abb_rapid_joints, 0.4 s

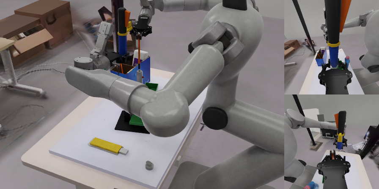R joints 71 47 -75 -96 69 7 59, 352 43 444, -26 95 -17, 96 27 0, 7. L joints -40 65 45 -92 -62 1 -74, 376 144 400, -3 -98 -17, -100 4 0, 29. Camera -165 1132 935, 35 -76 -54, -91 -42 0
T_ROB_R: MoveAbsJ [70.5,47.0,-74.9,-96.1,69.0,6.8,58.5], vmax, fine, tool0;
T_ROB_R: g_MoveTo 6.6;
T_ROB_L: MoveAbsJ [-40.2,64.8,45.1,-92.0,-62.0,1.1,-73.6], vmax, fine, tool0;
T_ROB_L: g_MoveTo 28.9;

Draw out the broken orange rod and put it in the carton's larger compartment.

T_ROB_R: MoveAbsJ [68.6,55.1,-71.7,-100.9,71.2,8.7,52.0], vmax, fine, tool0;
T_ROB_R: g_MoveTo 0.0;
T_ROB_L: g_MoveTo 0.0;
